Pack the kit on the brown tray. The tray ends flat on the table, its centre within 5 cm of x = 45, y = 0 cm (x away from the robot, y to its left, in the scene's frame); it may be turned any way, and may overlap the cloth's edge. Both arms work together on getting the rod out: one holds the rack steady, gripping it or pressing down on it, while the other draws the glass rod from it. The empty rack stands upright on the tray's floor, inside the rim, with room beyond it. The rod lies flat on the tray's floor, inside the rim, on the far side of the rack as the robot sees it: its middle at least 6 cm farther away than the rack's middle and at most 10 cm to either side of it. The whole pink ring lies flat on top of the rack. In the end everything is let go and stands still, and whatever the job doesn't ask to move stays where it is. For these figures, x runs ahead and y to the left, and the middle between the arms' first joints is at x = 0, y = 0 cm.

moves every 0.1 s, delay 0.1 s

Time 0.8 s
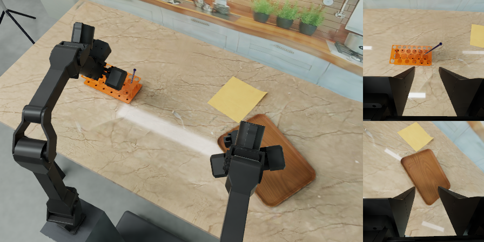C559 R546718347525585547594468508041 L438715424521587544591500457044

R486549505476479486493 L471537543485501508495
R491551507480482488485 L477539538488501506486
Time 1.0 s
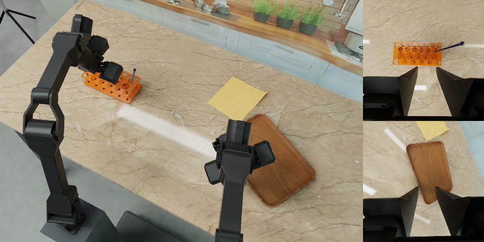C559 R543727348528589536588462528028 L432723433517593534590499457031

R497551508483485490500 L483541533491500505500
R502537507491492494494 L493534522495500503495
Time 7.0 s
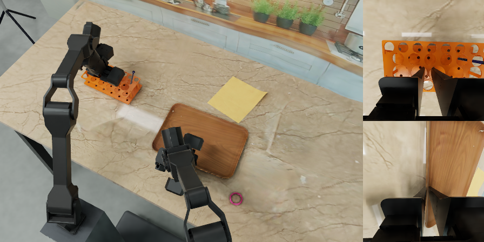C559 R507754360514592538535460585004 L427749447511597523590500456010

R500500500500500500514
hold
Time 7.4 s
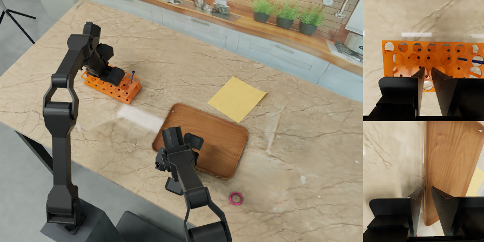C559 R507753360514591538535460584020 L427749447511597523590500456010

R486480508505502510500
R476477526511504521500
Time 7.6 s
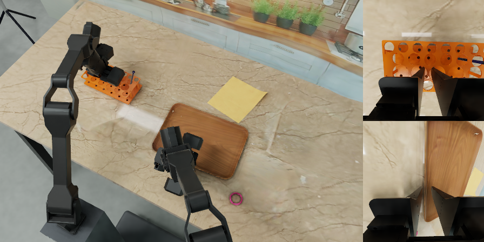C559 R505750360513591538536460584020 L427749447511597523590500456010

R469479539515505529500
R469483545516505532500
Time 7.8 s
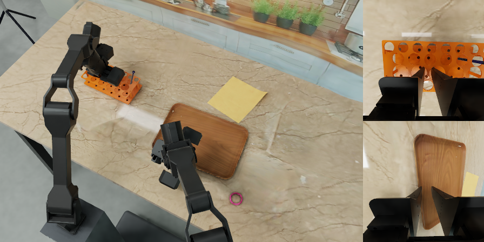C559 R500746366499589546545459579020 L427749447511597523590500456010

R469486545516505533505
R470486545516505533505
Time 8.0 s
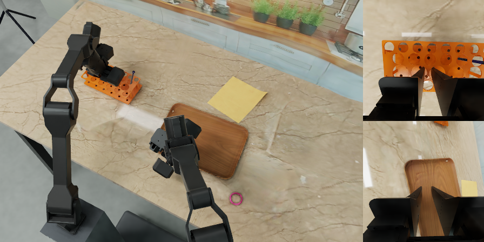C559 R492744377478578558561464571020 L427749447511597523590500456010

R470486543516505533506
R471486543516505533500
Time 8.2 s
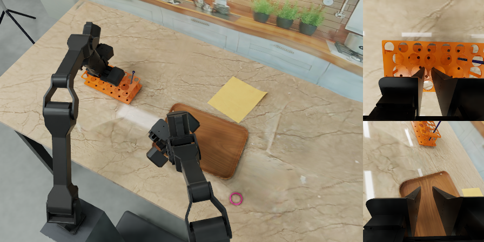C559 R485742386464565567571472565024 L427749447511597523590500456010

R471486543516505533500
R471485543516505533500
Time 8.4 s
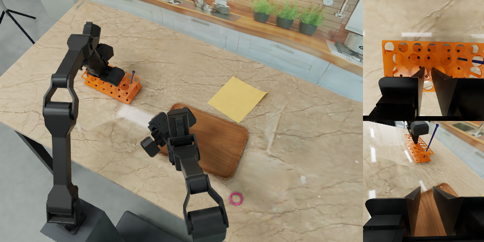C559 R480740393456552573577480560025 L427749447511597523590500456010

R470485546516505532505
R469484548515505531505
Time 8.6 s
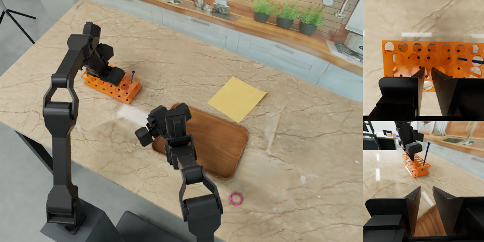C559 R474738402450533580583492556026 L427749447511597523590500456010

R470487548512504525505
R472489547510503520500
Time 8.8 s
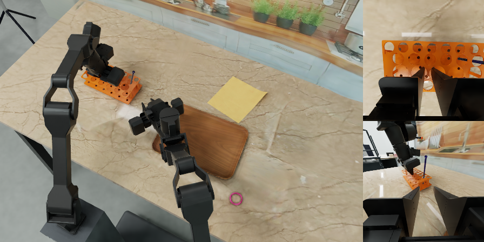C559 R467735412447514584585504552029 L427749447511597523590500456010

R480494535506502511500
R488497524502501505500
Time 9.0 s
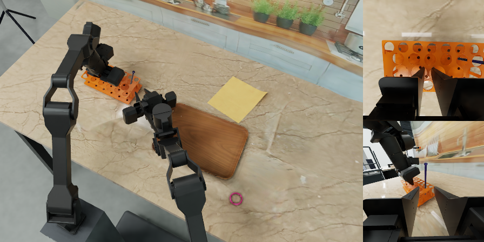C559 R461734420448503585585511551030 L427749447511597523590500456010

R495499511
R499500504
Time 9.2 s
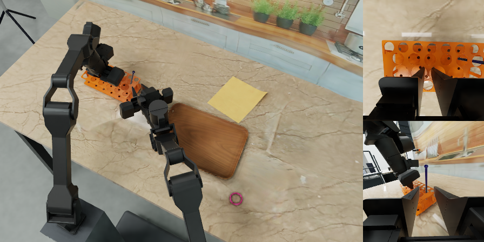C559 R459734425449501586585513551030 L427749447511597523590500456010

hold
hold
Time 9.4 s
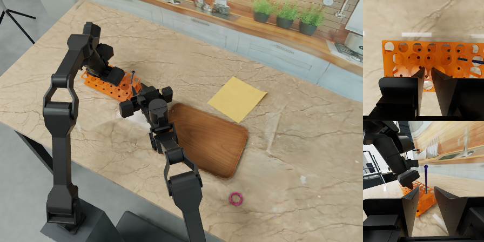C559 R459734425449501586585513551030 L427749447511597523590500456010

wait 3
R496500507501500499500
R492500515501501498500
R489498521501501498494
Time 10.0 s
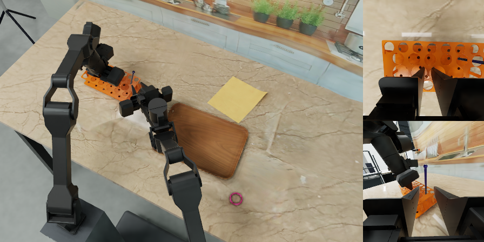C559 R458734427449501586585512551030 L427749447511597523590500456010

R487498524501500498494
R490499520501500499493
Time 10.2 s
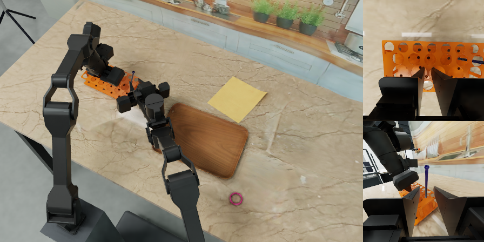C559 R454734432449501586586510550020 L427749447511597523590500456010

R492499514
R496500507500500500476
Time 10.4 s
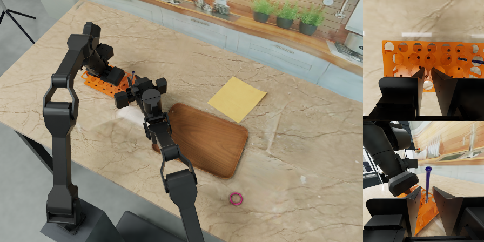C559 R453734435449501586586510550022 L427749447511597523590500456010

R499500503500500500478
R500500500500500500493
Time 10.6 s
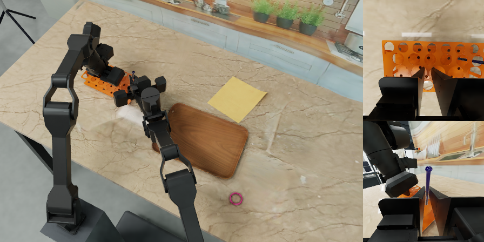C559 R453734436449501586586510550004 L427749447511597523590500456010

hold
hold
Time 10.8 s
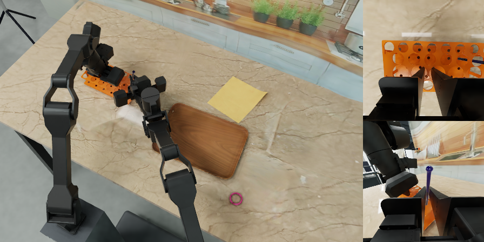C559 R453734436449501586586510550004 L427749447511597523590500456010

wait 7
R501491499
R503483497
R506470494
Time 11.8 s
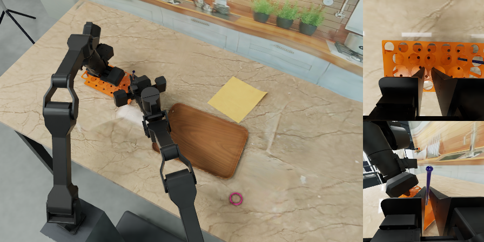C559 R453733436450502586586510550004 L427749447511597523590500456010

R507461491
R514460487497502503496
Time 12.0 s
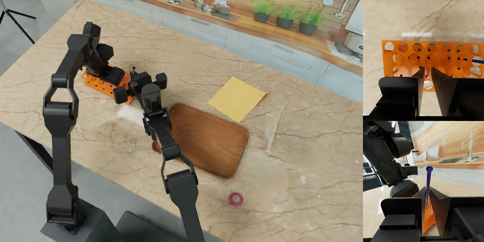C559 R454726435450501586586510550004 L427749447511597523590500456010

R520463485494505506496
R531486482486512514496
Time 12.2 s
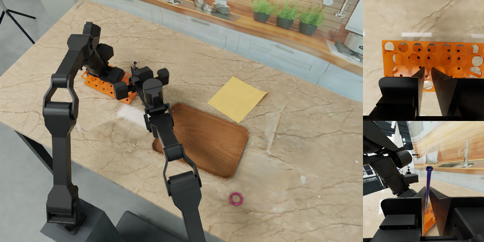C559 R457717432451502587587512548004 L427749447511597523590500456010

R540505480480518521496
R543517479478520524496
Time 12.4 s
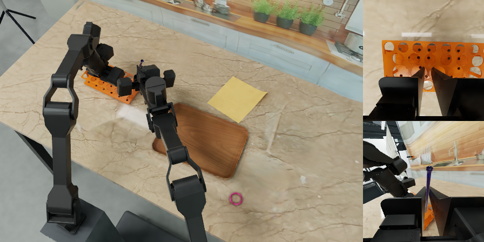C559 R465715427462509592589532533004 L427749447511597523590500456010

R543516480478520524496
R541515480478520524496
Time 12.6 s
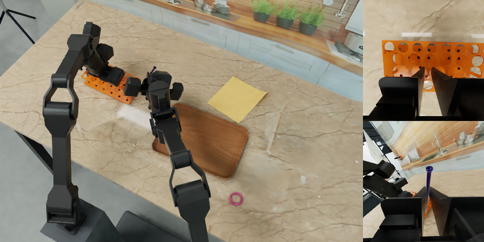C559 R472718424471516594587545519004 L427749447511597523590500456010

R540516480478520524496
R539517481478520524496
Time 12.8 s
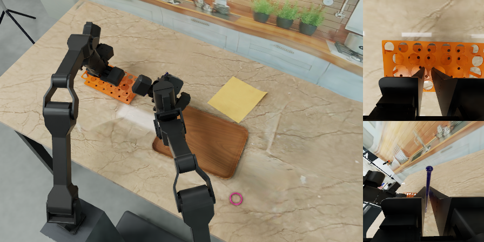C559 R479720420481527594580560498004 L427749447511597523590500456010

R537518481478520524496
R536517481478520524496
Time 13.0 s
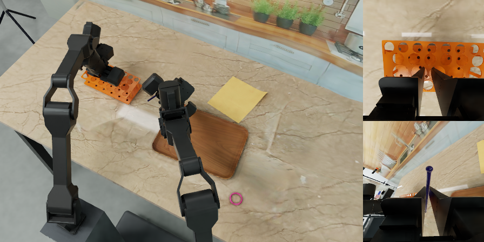C559 R489724416491543590564572472004 L427749447511597523590500456010

R535516481478521524496
R534515482478521524496
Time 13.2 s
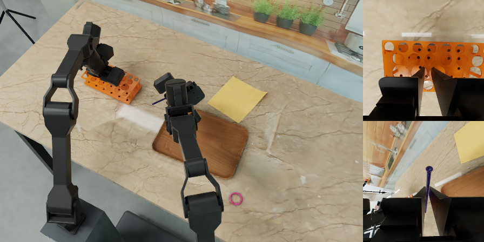C559 R494726413496553585551574456004 L427749447511597523590500456010

R533517482478520524496
R532518482478520524496
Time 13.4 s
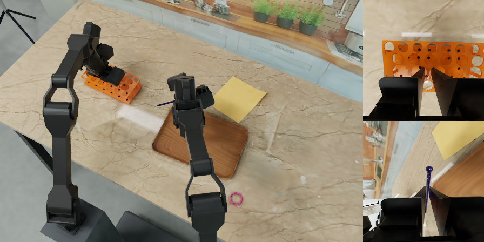C559 R501728410499565576531573439004 L427749447511597523590500456010

R532518481478520524496
R532518481478520524496
